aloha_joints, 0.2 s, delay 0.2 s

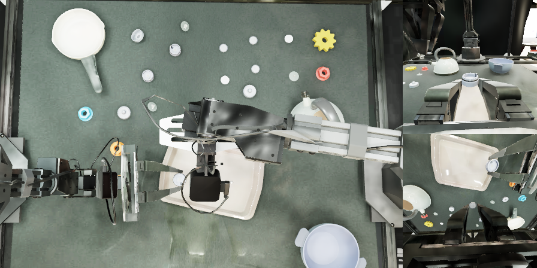R joints -9 23 -16 -1 82 -99, 87 -9 147, 0 1 -100, 1 100 1, 18. L joints -2 27 59 -1 -90 1, 1 42 96, 1 -100 8, -100 -1 0, 24. Camera 7 17 856, 11 -3 -99, 0 -100 3
[-0.031, 0.477, 1.035, -0.019, -1.565, 0.017, 0.48, -0.161, 0.403, -0.279, -0.015, 1.429, -1.725, 0.35]

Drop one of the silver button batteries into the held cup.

[-0.031, 0.477, 1.035, -0.019, -1.565, 0.017, 0.30, -0.048, 0.493, -0.485, -0.012, 1.555, -1.623, 0.00]
